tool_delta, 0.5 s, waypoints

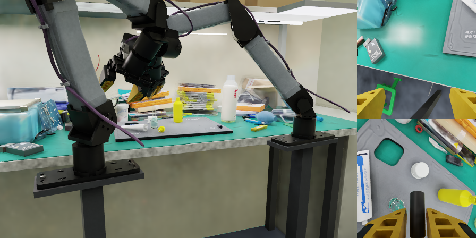R -95 103 991, -11 79 61, 62 -42 66, 16. L -164 78 764, -55 75 36, 81 38 45, 66. Camera 238, 0 19 98, 100 1 0

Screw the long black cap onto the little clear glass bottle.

R488501498502496369487 L474563493492551509490
